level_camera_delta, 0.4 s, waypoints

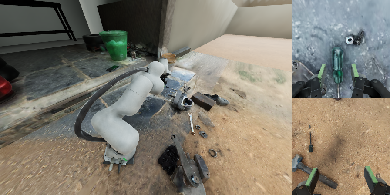R 151 311 -575, 46 89 0, 1 0 -100, 91. L 214 625 903, 11 99 5, 53 -1 -85, 54. Camera 714, 0 69 73, 100 0 0

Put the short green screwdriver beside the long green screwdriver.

R500500500500500500500 L500517505503500498501
